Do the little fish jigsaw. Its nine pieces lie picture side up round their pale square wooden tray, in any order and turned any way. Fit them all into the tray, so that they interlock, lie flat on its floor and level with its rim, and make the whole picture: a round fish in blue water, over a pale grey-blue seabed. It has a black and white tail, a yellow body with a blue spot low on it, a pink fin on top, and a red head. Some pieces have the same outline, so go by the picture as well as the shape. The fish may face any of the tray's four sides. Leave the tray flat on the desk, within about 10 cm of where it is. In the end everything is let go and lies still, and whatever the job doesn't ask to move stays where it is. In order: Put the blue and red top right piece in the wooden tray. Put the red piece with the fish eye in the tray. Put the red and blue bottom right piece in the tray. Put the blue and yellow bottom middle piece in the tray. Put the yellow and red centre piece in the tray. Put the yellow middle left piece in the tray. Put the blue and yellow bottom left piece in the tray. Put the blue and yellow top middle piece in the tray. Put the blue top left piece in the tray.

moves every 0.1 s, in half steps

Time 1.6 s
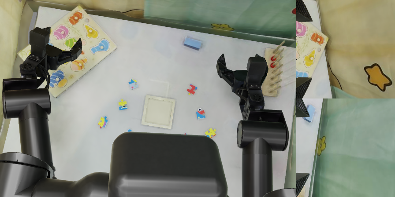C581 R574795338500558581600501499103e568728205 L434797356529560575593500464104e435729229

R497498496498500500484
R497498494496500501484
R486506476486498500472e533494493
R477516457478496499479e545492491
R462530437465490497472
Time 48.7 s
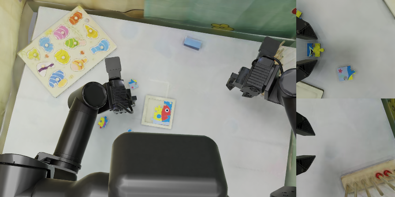C581 R576805307500600500589500454041e601713236 L479830298501600500599499516042e444730235

L500508502e465496521
L488510502
L494508501
L500504502
L500502500500502500493e478496513
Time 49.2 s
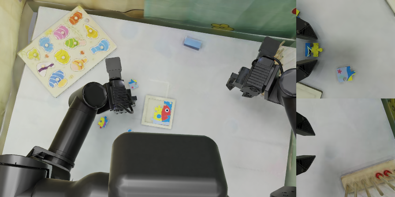C581 R576805307500600500589500454041e601713236 L479832298500600500599500516041e439730238

L500500502500502500493e472496516
L492502503500504502487
L496502503500500500490
L500500500500500500479
L500500500500500500482e490498503
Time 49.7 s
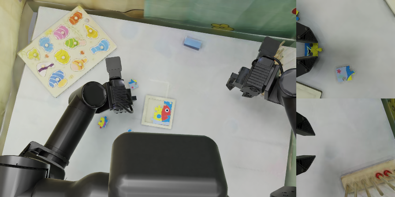C581 R576805307500600500589500454041e601713236 L478832298500600500599500515027e436729240

L502500500500500500486e490498503
L498502500500500500486
L498502500500500500486
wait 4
L500496500500502500490
L500492498500506500490
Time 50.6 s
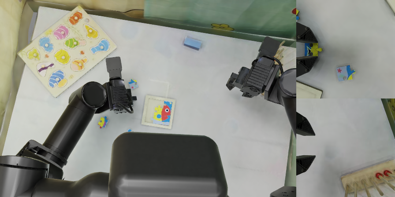C581 R576805307500600500589500454041e601713236 L478832298500600500599500514027e434729242

L512482498500526500490
L522476497500544500490
L535472503502568500490e482486565
L541474504502586500490e487478585
L542478508504596501490
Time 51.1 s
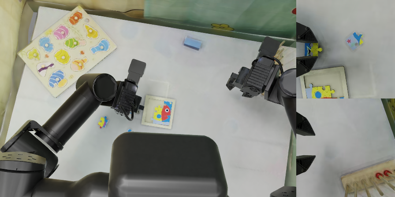C581 R576805307500600500589500454041e601713236 L486827294501600498592499460027e432725254

L544482510504598501490
L548486507504600501490
L546486511504600501490
L544490512504598501490
L543496514506598501490
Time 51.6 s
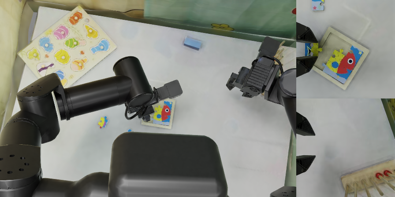C581 R576805307500600500589500454041e601713236 L498826292501600498528498404027e438716276

L538502512506582501490
L530506512504566501490
L518510509504542501490
L509512509504524501490
L505512503500510500490
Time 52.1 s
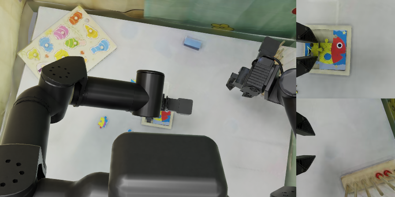C581 R576805307500600500589500454041e601713236 L503829293500600500486500401027e446708285

L502508502
L501502504
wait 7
L498502498
hold
L496502499
L496502499
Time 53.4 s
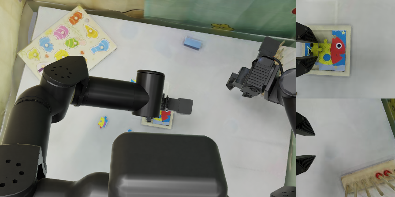C581 R576805307500600500589500454041e601713236 L503830293500600500486500401027e447708286

L496502499
hold
hold
hold
hold
hold
hold
hold
L502500500
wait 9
L500500500500500500515
L500500500500500500515
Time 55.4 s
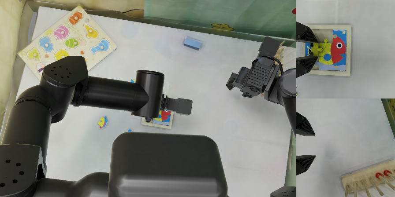C581 R576805307500600500589500454041e601713236 L503830293500600500486500401032e447708286

L500500500500500500512
L500500500500500500505
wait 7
L500496500
L498490502500502500500
L491480518500522500500
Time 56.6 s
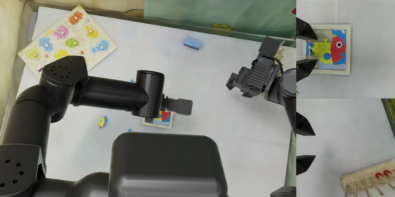C581 R576805307500600500589500454041e601713236 L503829293501600499482499402040e446707287

L479470536500540500500
L461472565504564501500
L450476584504582501500
L439488592505592503500e476436542
L436498599507590503500e480456525
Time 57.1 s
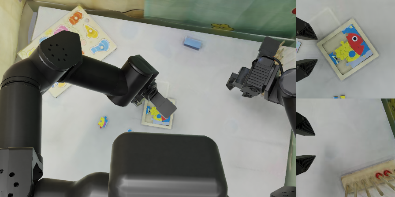C581 R576805307500600500589500454041e601713236 L496825307502600499424501435040e443694297

L443514575503570504500
L453520564503554504500
L476520540502532502500
L487520522502514500500
L499516504500506500500e496522486
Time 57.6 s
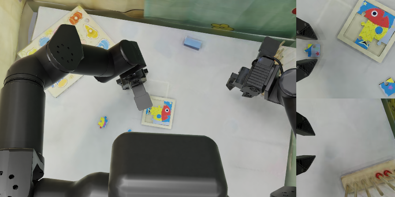C581 R576805307500600500589500454041e601713236 L488829318500600500406500465040e444692298

L498512498e490520487
L501506494
L498502498
hold
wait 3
L498504500
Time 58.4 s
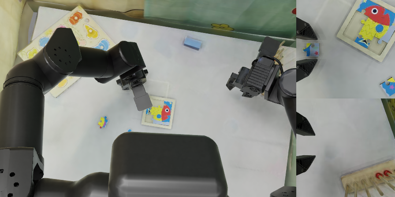C581 R576805307500600500589500454041e601713236 L488830317500600500406500465040e444695296

L498510500
L500510498
L503508495
L502506498500498500472e493510493
L502502498500498500472e491508493
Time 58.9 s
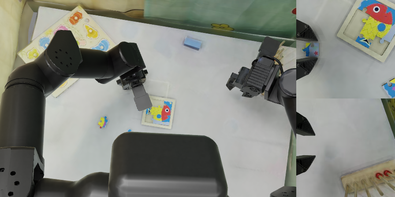C581 R576805307500600500589500454041e601713236 L488832318500600500406500465031e444697295

L501502496500498498478
L500502498500500498486
L500502498500500500486
L500502498500500500486
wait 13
L501496496
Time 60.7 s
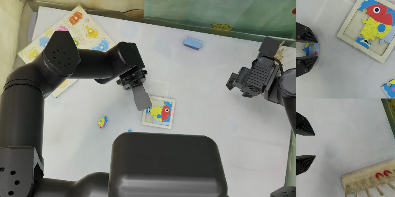C581 R576805307500600500589500454041e601713236 L488832317500600500407500464027e443697295

L501492496
L509480478500510500490
L516470469500518500490
L531468441500532500490
L539470423500540500490e491490505
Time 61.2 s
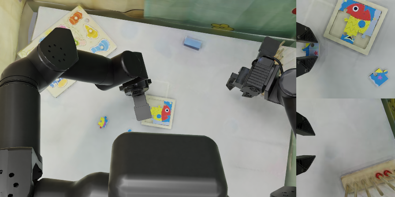C581 R576805307500600500589500454041e601713236 L492827308500600501402500480027e442694297

L548482402498548500490e504504497
L549494396498546498490
L541508407498540498490
L531516426498532500490
L518518459500518500490e513528482
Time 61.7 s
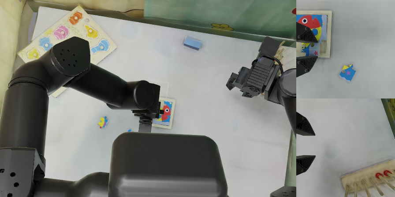C581 R576805307500600500589500454041e601713236 L501827288500600500401500514027e446696296

L511518478500510500490e499530480
L500516490
L499510496
L502504500
hold
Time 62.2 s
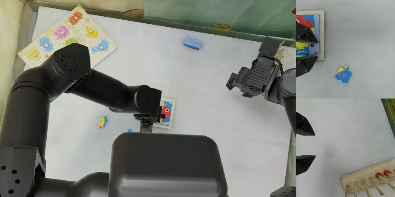C581 R576805307500600500589500454041e601713236 L501830286500600500401500517027e446700293

hold
hold
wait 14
L500500500500500500515
L500500500500500500515
L500500500500500500512
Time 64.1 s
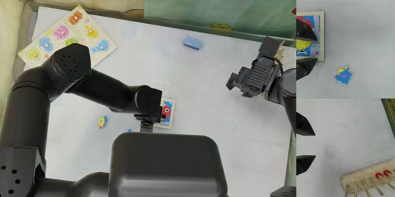C581 R576805307500600500589500454041e601713236 L502830286500600500401500517038e446700293

L500500500500500500505
hold
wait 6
L498494500
L496490501
L471480498500504500500
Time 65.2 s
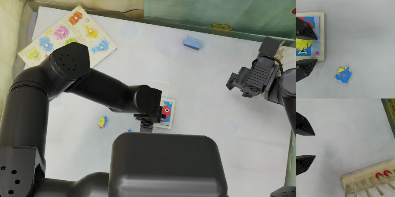C581 R576805307500600500589500454041e601713236 L501828286501600500402501518040e444699294

L447474496500508500500
L406476494500514502500e414476507
L382480494500518502500e399472501
L363494488498516502500
L361504489500518502500
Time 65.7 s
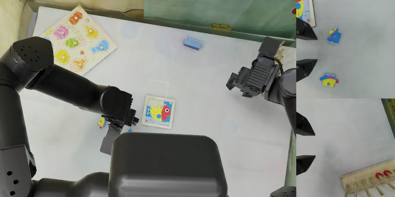C581 R576805307500600500589500454041e601713236 L477825284501600500405501533040e426692295

L381514490500516502500
L403522490498512502500
L443522495498506502500
L467522499500502502500
L490516498
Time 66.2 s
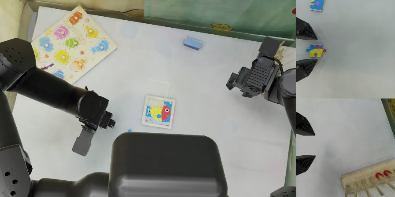C581 R576805307500600500589500454041e601713236 L461829283500600500408500540040e419690293

L493512493
L497506494
L499502496
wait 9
L500506500
L500510500500502500500
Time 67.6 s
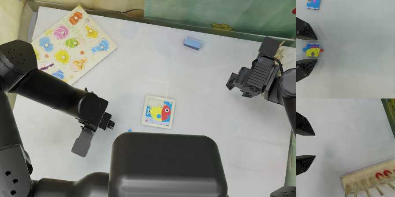C581 R576805307500600500589500454041e601713236 L460831282500600500408500540040e419691293

L498510500
L498508500
L498506500500500500472
L500502500500500500472
L500500500500500500479
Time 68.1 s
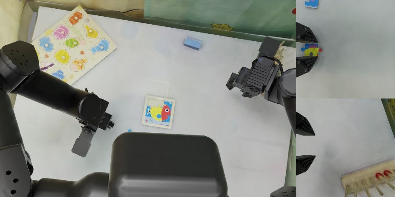C581 R576805307500600500589500454041e601713236 L460832282500600500409500540027e420692293

L498500502500500500486
L498500502500500500486
L498500502500500500486
L498500500
L500500500
L500500500
hold
L500496502
L503492504500496500490
L522482509500476500490
L543474516500458500490
L572474523500434498490
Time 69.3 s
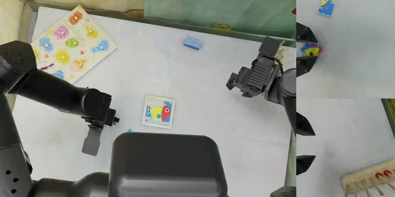C581 R576805307500600500589500454041e601713236 L466828285499600500402499519027e419693292

L587478525500418498490
L599484524500410498490
L602490519500406498490
L608494518499406496490e542574455
L607498514497406496490e559578449
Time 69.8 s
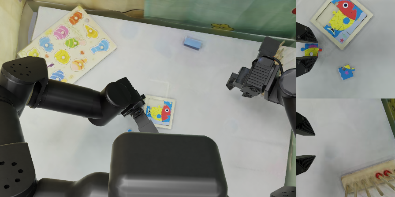C581 R576805307500600500589500454041e601713236 L489825295499600502421500439027e426705284

L603506513495404497490
L609510512497404496490
L595514510497420496490
L581516502497438496490
L547518501498460498490
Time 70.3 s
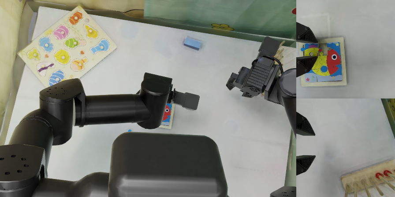C581 R576805307500600500589500454041e601713236 L509827300500600501478501402027e447718273

L530518496498480498490
L508516497498492500490
L504510497
L502504500
hold
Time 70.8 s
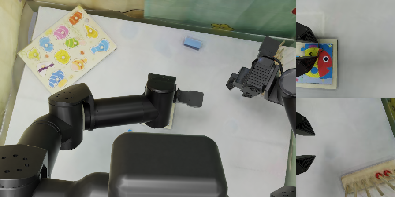C581 R576805307500600500589500454041e601713236 L511830299500600500484500401027e452719271

hold
hold
L502500498
L502502498
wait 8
L500500500500500500515
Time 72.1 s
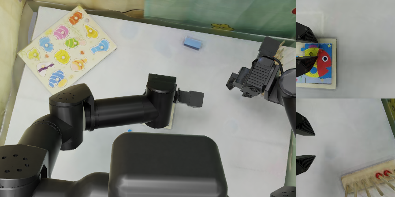C581 R576805307500600500589500454041e601713236 L512830299500600500485500401028e452719271

L500500500500500500515
L500500500500500500512
L500500500500500500505
hold
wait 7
L500494498
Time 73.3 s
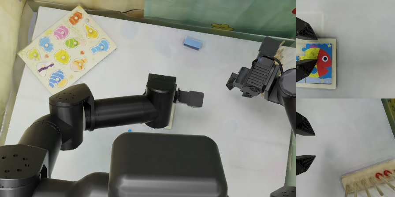C581 R576805307500600500589500454041e601713236 L512830299500600500485500401040e451719271

L497490496
L481480483500508500500
L465474469500516500500
L439476446500526500500
L419482431500534502500
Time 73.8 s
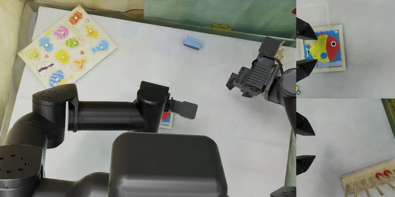C581 R576805307500600500589500454041e601713236 L505825291501600500471500404040e440719272

L405496417500540502500
L402504414500540502500
L416514426500532502500
L432522441500526502500
L461522468500516502500
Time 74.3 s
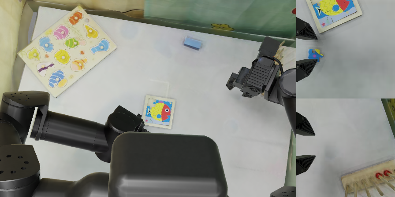C581 R576805307500600500589500454041e601713236 L487827273500600500445501416040e421715270

L477522481498508502500
L491514497
L494510499
L498506500
hold
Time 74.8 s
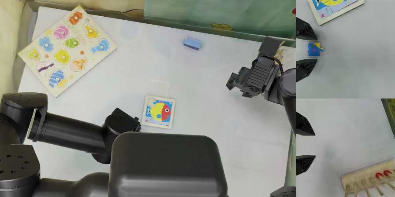C581 R576805307500600500589500454041e601713236 L485830272500600500443500418040e421716270

hold
hold
L500504498
L500508498
L500510498
L500508500
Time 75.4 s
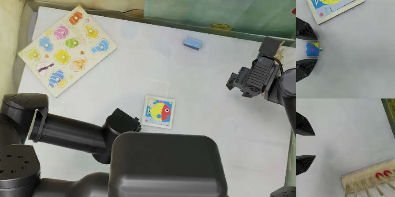C581 R576805307500600500589500454041e601713236 L485832272500600500443500418040e421716269

L500504500500500500472
L500500500500500500472
L500500500500500500478
L498500498500500500486
L498500498500500500486
L500500498500500500486
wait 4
L500496500500502500490
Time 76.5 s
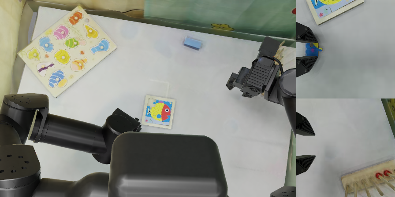C581 R576805307500600500589500454041e601713236 L485832272500600500443500418027e422716270

L500490502500504500490
L511478523500524500490
L523468543500542500490
L542468579504566499490
L555470599504584499490
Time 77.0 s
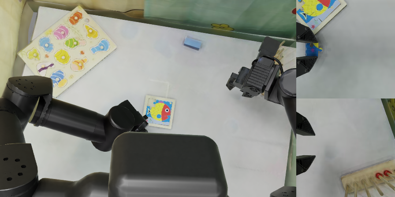C581 R576805307500600500589500454041e601713236 L491827277501600497417499445027e426710280

L558482617506594501490
L559490625508596499490
L548502606508578501490e585466544
L537508587506560501490e580484518
L525516547502536500490
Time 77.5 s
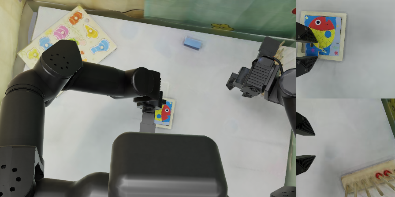C581 R576805307500600500589500454041e601713236 L503828298501600499401501510027e444701292

L515516530504516499490
L504514512502506502490
L499510504
L500504500
Le493508493
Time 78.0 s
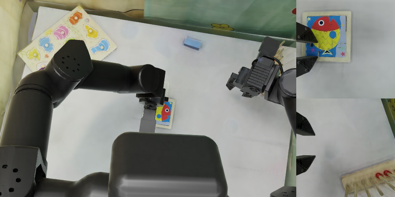C581 R576805307500600500589500454041e601713236 L504830300500600500401500516027e449701292

Le493508495
hold
L496500503
L497500505
L497500505
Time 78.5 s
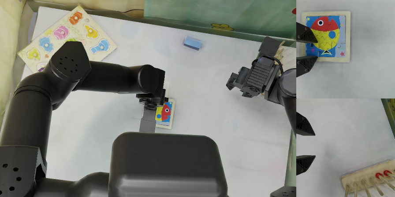C581 R576805307500600500589500454041e601713236 L504830300500600500401500516027e448702291

hold
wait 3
L501500504
hold
hold
hold
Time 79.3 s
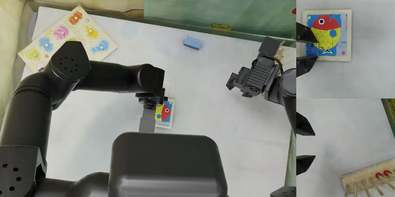C581 R576805307500600500589500454041e601713236 L504830301500600500401500515027e448702291

hold
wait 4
L500500500500500500515
L500500500500500500515
L500500500500500500512
L500500500500500500505
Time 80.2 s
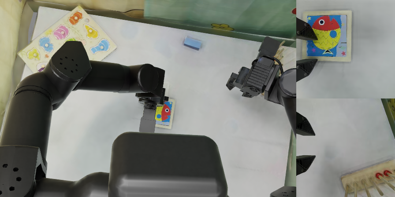C581 R576805307500600500589500454041e601713236 L504830301500600500401500515040e448702291

hold
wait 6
L502494500
L502488502
L513468520
L524450537
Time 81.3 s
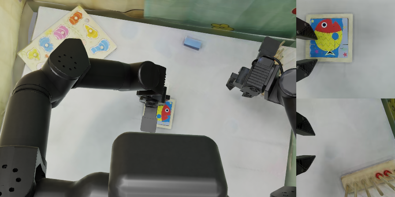C581 R576805307500600500589500454041e601713236 L506826302500600499401500515040e449701292

L539444557
L548448564e529488508
L536474551e528502496
L522498525
L506510501
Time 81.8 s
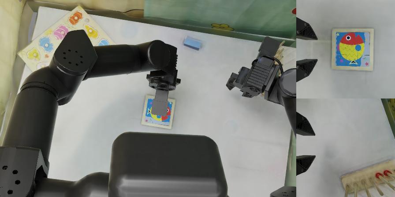C581 R576805307500600500589500454041e601713236 L513819313500600500401500515040e454698294

L502504498
hold
L499502496
hold
hold
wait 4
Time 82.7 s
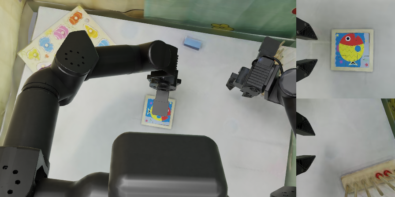C581 R576805307500600500589500454041e601713236 L514819313500600500401500515040e455698293

hold
hold
hold
hold
hold
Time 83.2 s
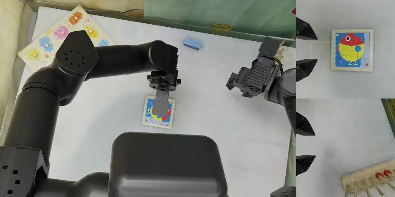C581 R576805307500600500589500454041e601713236 L514819313500600500401500515040e455698293

hold
hold
hold
hold
hold
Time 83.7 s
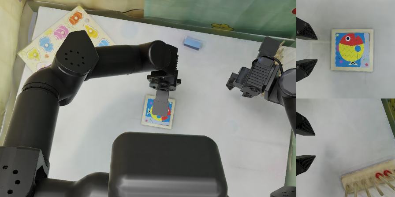C581 R576805307500600500589500454041e601713236 L514819313500600500401500515040e455698293

done
